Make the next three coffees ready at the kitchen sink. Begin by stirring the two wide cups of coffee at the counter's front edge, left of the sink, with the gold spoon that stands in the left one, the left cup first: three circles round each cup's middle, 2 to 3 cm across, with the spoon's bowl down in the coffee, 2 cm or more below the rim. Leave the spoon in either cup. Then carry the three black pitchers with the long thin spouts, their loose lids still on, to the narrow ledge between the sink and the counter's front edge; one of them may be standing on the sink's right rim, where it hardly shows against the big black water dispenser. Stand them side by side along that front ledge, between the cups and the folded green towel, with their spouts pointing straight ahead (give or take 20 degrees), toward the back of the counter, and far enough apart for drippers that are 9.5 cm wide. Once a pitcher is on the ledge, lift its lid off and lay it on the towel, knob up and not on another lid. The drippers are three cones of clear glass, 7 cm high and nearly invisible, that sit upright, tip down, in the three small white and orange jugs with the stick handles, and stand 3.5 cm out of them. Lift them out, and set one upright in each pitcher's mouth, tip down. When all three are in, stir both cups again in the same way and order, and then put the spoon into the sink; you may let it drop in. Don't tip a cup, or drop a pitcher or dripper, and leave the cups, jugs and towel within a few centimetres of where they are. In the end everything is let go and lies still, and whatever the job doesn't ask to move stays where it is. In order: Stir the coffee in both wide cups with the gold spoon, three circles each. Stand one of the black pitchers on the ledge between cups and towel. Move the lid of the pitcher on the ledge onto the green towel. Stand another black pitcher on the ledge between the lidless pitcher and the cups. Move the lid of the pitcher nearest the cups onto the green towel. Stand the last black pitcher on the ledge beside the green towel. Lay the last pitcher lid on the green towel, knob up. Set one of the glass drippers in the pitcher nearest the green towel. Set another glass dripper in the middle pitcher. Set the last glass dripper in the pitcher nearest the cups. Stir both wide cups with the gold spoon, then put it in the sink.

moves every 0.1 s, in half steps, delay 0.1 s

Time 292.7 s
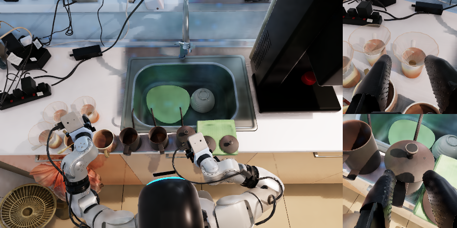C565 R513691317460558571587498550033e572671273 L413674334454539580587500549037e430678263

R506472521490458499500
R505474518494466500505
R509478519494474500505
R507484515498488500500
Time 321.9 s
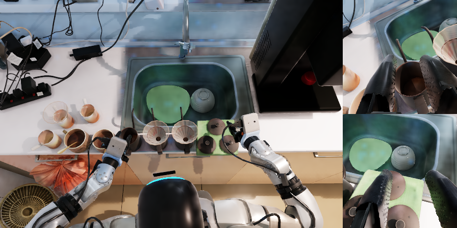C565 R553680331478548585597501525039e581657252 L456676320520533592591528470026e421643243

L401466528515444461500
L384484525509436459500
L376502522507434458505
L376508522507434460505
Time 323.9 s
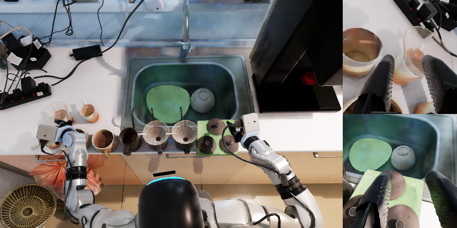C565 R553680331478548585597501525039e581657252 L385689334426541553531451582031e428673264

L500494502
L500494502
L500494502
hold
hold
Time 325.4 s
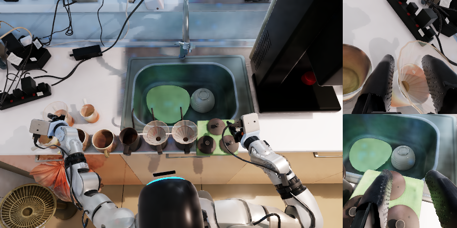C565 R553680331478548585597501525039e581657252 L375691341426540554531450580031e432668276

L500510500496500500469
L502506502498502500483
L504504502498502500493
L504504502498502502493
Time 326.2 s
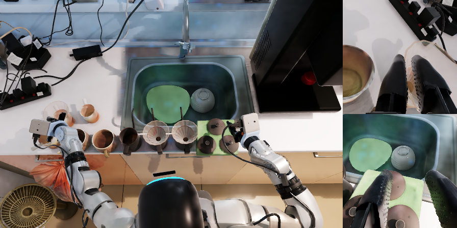C565 R553680331478548585597501525039e581657252 L375690340426541553532452582008e433667276

L502436502
L504454504
L502476504
L500488502
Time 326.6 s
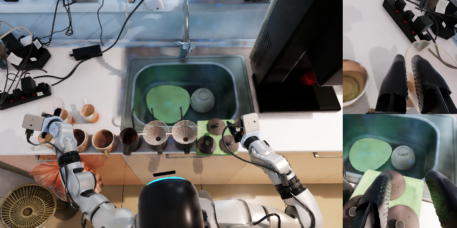C565 R553680331478548585597501525039e581657252 L375683341426541553533453582008e431664275

L498488500
L498490500
L498490500
L496494500
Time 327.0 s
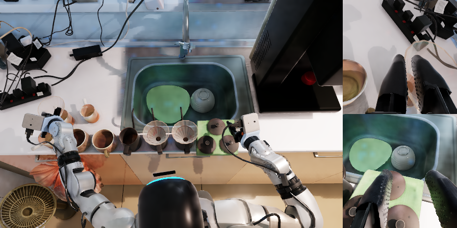C565 R553680331478548585597501525039e581657252 L375682341426541553533453582008e430664275

L498494500
hold
hold
hold
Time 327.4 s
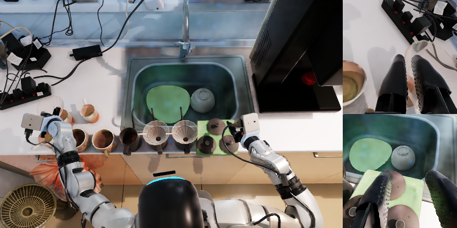C565 R553680331478548585597501525039e581657252 L375681341426540554532452581008e430664274

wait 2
L510490497500502500493
L523482494500506500493
L547466492500516500493
L565452493500522498493
L587448491502528498493
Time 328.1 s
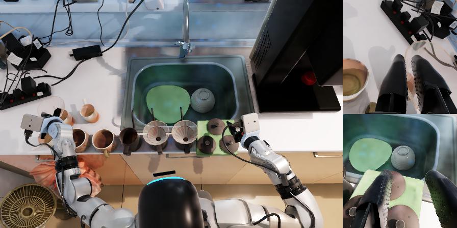C565 R553680331478548585597501525039e581657252 L379678339428540556536453580008e427665270

L599452486502532498493e487526459
L616464479502538498493e495538458
L620462473506540500493
L625466466508542503493
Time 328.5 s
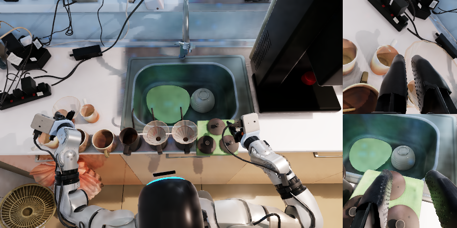C565 R553680331478548585597501525039e581657252 L396672336441542569550453572008e425669261

L639480465506546500493
L642492461504546500493e516548475
L642500461504546500493e523552486
L625524464504542500493
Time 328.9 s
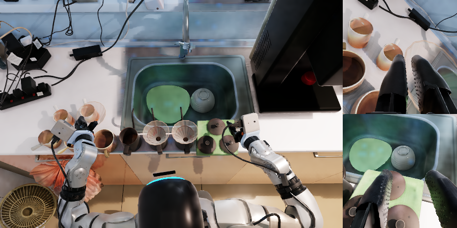C565 R553680331478548585597501525039e581657252 L421670330462540583568451555008e425675254

L609544464502536504493
L584550475500528502493
L562542481502520502493
L531526490500510502493
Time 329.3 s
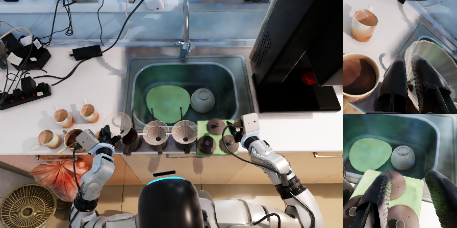C565 R553680331478548585597501525039e581657252 L440677325481539590578450538008e430683250

L512516495
L500508498
L498506498
L498508498
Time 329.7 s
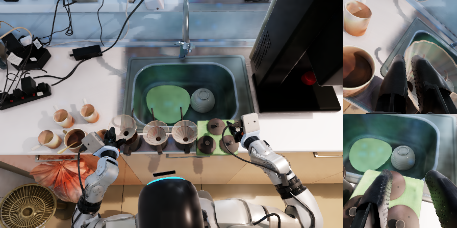C565 R553680331478548585597501525039e581657252 L443678324484539591579450535008e431685249

L498508498
L498506500
L498504500
L498504500
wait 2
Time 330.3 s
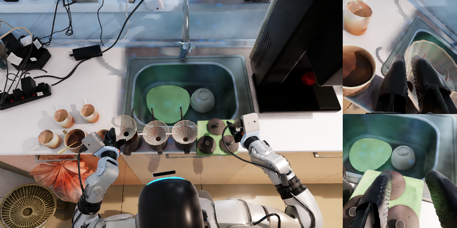C565 R553680331478548585597501525039e581657252 L443679324484539591579451536008e431685249

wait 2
L508512499498502500493
L518524497494504502493
L516540499494504502493
L510548499
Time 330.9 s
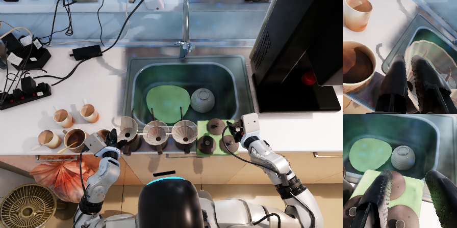C565 R553680331478548585597501525039e581657252 L444682324485541590580451536008e432686248

L502550500
L500546502
L502526502
L502510502
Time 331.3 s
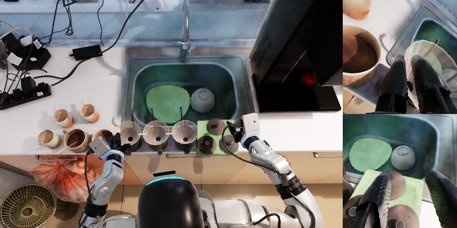C565 R553680331478548585597501525039e581657252 L445691323485543589580452536008e435689244

hold
hold
hold
hold
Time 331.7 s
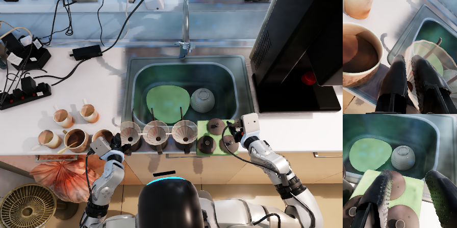C565 R553680331478548585597501525039e581657252 L445691324485542589580452536008e436690243

hold
L502500498502500500515
L502500498502500500515
L500500498500500500511
L500500500
hold
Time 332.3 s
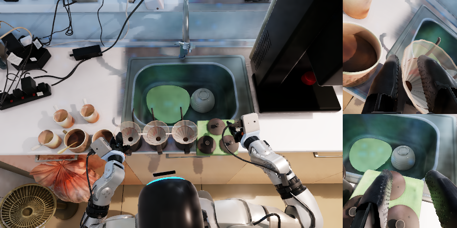C565 R553680331478548585597501525039e581657252 L445691323485542590580452536021e436690243

hold
hold
L503488484
L504476470
L503470462
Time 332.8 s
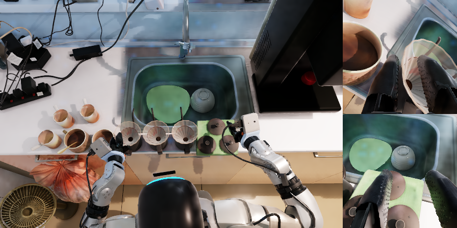C565 R553680331478548585597501525039e581657252 L445691322485542589580452536021e435690242

L499470462502498498500
L475484466503492492500
L452494470503484484500
L410510473506474474511
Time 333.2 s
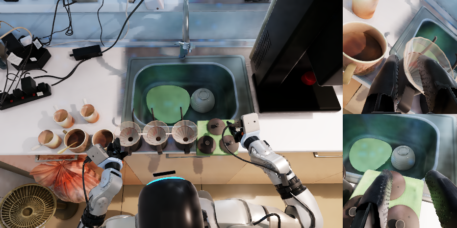C565 R553680331478548585597501525039e581657252 L442688315483543589577449539021e434687236

L382518475509466467511
L364522475507460464509
L363516477509458465500
L385510479506466470500
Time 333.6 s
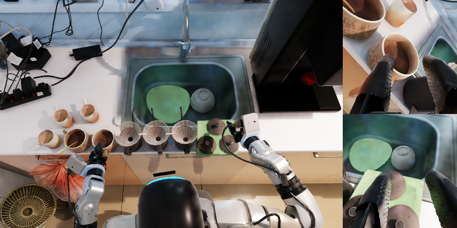C565 R553680331478548585597501525039e581657252 L425691311475544586559436549034e436686229

L405508480506472474500
L413508479504476476500
L408512475502474476500
L414516471498476480500
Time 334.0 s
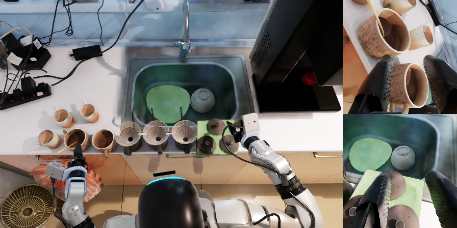C565 R553680331478548585597501525039e581657252 L408692309467544584538425554034e439691233

L424518472495480482500
L455514482497488488500e496500526
L481508490498496494500
L494504494
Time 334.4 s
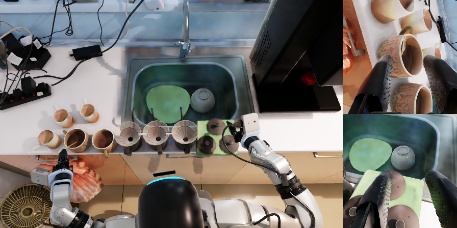C565 R553680331478548585597501525039e581657252 L397694305463547580524422557034e440693241

L498504498
hold
hold
hold
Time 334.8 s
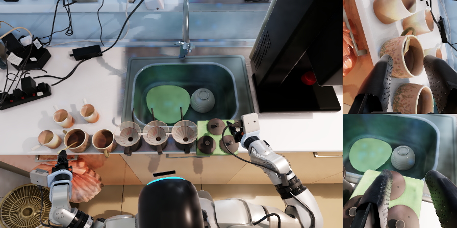C565 R553680331478548585597501525039e581657252 L397694305463548580524422558034e440693242

hold
L490510519496500502500
L481520539494500502500
L476526546494500502500
L479530540
L488522523496500500465e500498530
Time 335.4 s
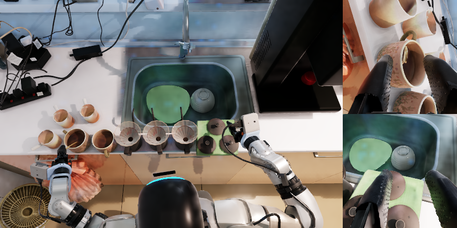C565 R553680331478548585597501525039e581657252 L394697311463549579525424560034e438692246

L495510512498500500465e504502522
L498502502500500500479
hold
hold
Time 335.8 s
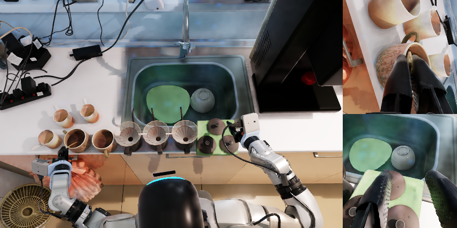C565 R553680331478548585597501525039e581657252 L393699313463550578525424560002e438692249

hold
L502490506491508511498
L505480512484516523498
L510470521475526536498
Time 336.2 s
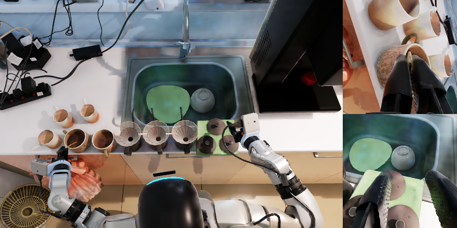C565 R553680331478548585597501525039e581657252 L392697313463552577531429563002e436690250

L516466527472532544498
L520464530468534548498
L524468530468536548498
L528472528468536548498
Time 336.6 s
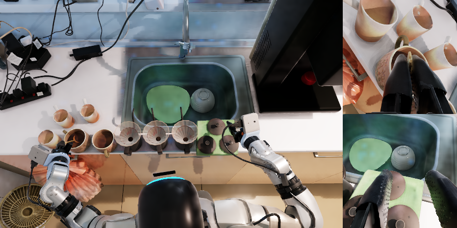C565 R553680331478548585597501525039e581657252 L394691318463555575557449565002e431684251

L528478526468536548498
L532482527468536548498
L532486525466534549498
L532494523468532548498
